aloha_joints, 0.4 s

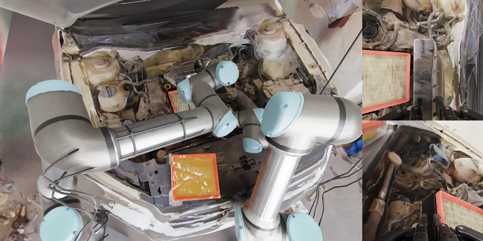R joints 84 -61 130 -168 -33 51, 503 -85 53, 18 82 -55, 73 26 64, 13. L joints 29 -66 82 -114 -46 13, 609 -49 291, 66 25 -71, 67 24 70, 23. Camera -86 24 983, 55 -1 -84, 1 -100 2
[0.514, -1.161, 1.422, -1.986, -0.803, 0.226, 0.26, 1.458, -1.066, 2.273, -2.932, -0.583, 0.894, 0.15]

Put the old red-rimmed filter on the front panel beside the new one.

[0.514, -1.161, 1.422, -1.986, -0.803, 0.226, 0.00, 1.469, -1.010, 2.244, -2.971, -0.587, 0.914, 0.14]
